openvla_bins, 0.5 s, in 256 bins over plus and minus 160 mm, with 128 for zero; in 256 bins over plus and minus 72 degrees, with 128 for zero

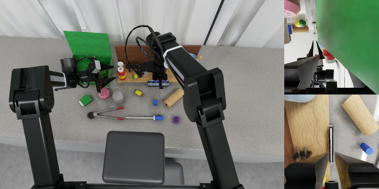R 76 -76 813, 1 37 93, -2 93 -37, 13. L -134 -99 823, 95 -17 26, -26 -91 34, 54. Camera 814, -2 -37 -93

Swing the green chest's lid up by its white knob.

128 128 128 128 128 128 40 128 128 128 128 128 128 164
